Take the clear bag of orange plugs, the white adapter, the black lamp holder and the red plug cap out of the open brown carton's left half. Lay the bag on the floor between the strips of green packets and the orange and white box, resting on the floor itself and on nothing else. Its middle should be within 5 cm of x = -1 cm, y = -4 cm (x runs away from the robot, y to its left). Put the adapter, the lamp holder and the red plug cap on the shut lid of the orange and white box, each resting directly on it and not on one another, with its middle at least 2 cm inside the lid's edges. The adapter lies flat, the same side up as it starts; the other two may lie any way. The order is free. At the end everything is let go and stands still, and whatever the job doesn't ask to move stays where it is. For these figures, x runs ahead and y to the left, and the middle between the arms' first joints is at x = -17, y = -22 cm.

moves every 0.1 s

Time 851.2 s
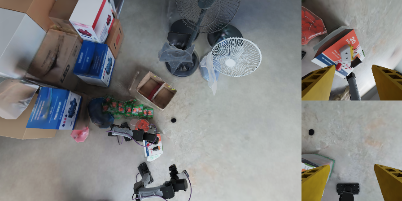C577 R555789167542588523545501411093 L501791230543588480584453473081

L444472514496500489517
L454486512498501493507
L477500506
L492507502501503504500
L500509500501503505500
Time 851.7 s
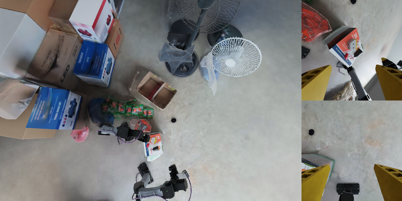C577 R555789167542588523545501411093 L486783234555581478577441477092

L501508500501503504500
L500507500501502503500
L500506501502502503500
L500504501501502503500
L500503501
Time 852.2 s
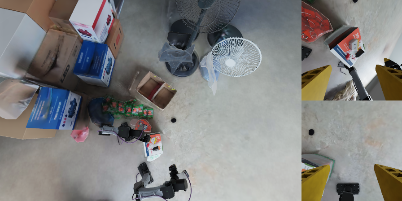C577 R555789167542588523545501411093 L486785234552583477579444475092

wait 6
L500498500
hold
L500498500
L500498500
hold
hold
hold
hold
hold
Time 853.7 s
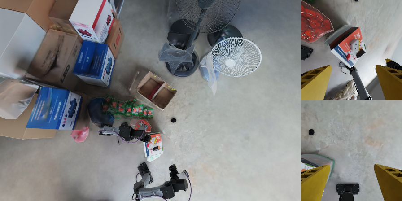C577 R555789167542588523545501411093 L487786234550583477579445474092

hold
hold
hold
hold
hold
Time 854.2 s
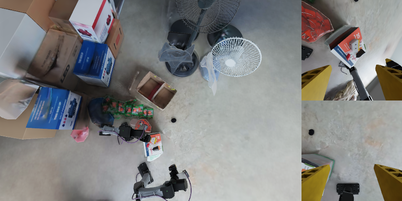C577 R555789167542588523545501411093 L487786234550583477579445474092

hold
hold
hold
hold
hold
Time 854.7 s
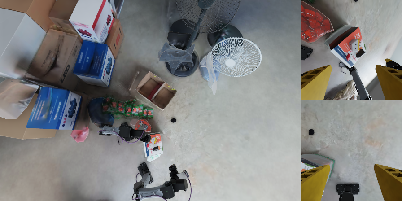C577 R555789167542588523545501411093 L487786234550583477579445474092

hold
hold
hold
hold
hold
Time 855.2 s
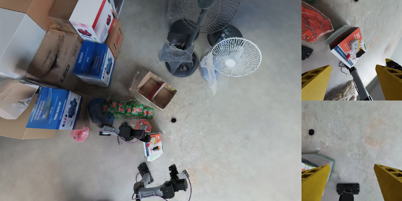C577 R555789167542588523545501411093 L487786234550583477579445474092

done
